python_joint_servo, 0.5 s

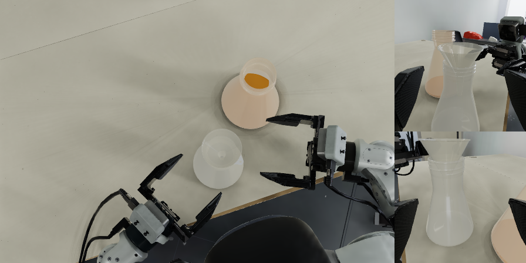R joints 14 -38 -4 -18 37 -6 60, 205 -115 105, 50 87 -3, 87 -50 0, 82. L joints -4 58 -41 -26 -42 -28 -14, 198 14 136, 37 -92 16, -93 -37 1, 78. Camera 93 55 933, 21 -9 -97, -37 -93 0
right.servo_j([0.243, -0.658, -0.070, -0.306, 0.640, -0.101, 1.055])
right.gripper.move(0.082)
left.servo_j([-0.067, 1.017, -0.721, -0.456, -0.740, -0.489, -0.251])
left.gripper.move(0.078)

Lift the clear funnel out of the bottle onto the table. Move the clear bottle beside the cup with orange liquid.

right.servo_j([0.263, -0.622, -0.018, -0.308, 0.603, -0.144, 1.080])
right.gripper.move(0.083)
left.gripper.move(0.080)
